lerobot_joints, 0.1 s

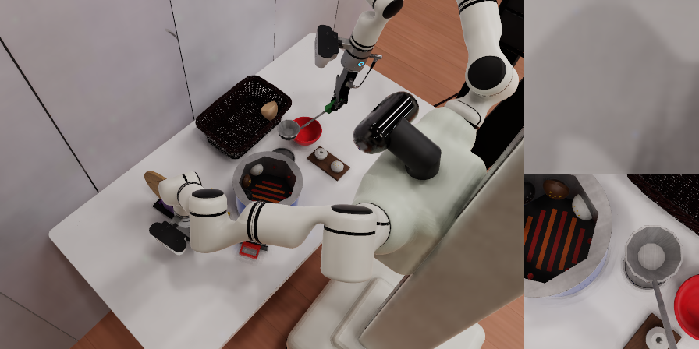R joints 80 46 44 111 -72 76 29, 290 -159 301, 13 11 -99, 64 -77 0, 18. L joints -60 -84 -8 -44 75 -42 238, 417 301 17, 12 2 -99, 97 19 13, 44. Camera -96 540 1202, 36 -39 -85, -74 -68 0
{"right_j1.pos": 80.1, "right_j2.pos": 45.7, "right_j3.pos": 43.9, "right_j4.pos": 110.7, "right_j5.pos": -72.4, "right_j6.pos": 76.4, "right_j7.pos": 29.3, "right_grip.pos": 29, "left_j1.pos": -60.0, "left_j2.pos": -84.1, "left_j3.pos": -8.2, "left_j4.pos": -43.7, "left_j5.pos": 75.1, "left_j6.pos": -41.9, "left_j7.pos": 238.0, "left_grip.pos": 71}

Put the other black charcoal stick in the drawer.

{"right_j1.pos": 80.1, "right_j2.pos": 45.7, "right_j3.pos": 43.9, "right_j4.pos": 110.7, "right_j5.pos": -72.4, "right_j6.pos": 76.4, "right_j7.pos": 29.3, "right_grip.pos": 0, "left_j1.pos": -61.0, "left_j2.pos": -80.3, "left_j3.pos": -7.0, "left_j4.pos": -51.0, "left_j5.pos": 77.0, "left_j6.pos": -41.0, "left_j7.pos": 232.5, "left_grip.pos": 0}
